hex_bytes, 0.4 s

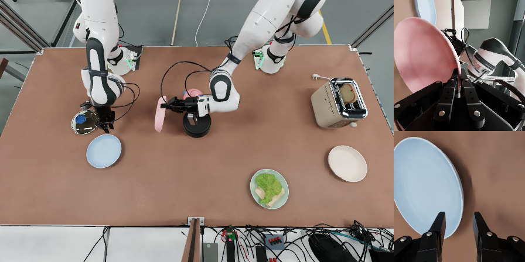R -517 868 321, -11 85 -51, 20 53 83, 36. L -171 698 375, -99 14 2, -14 -99 1, 7. Camera 940, -1 94 33, 100 1 0

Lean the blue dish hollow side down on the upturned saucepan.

7FA7FA95F7FE7EE80B98D80366A8317E97F2803FEF
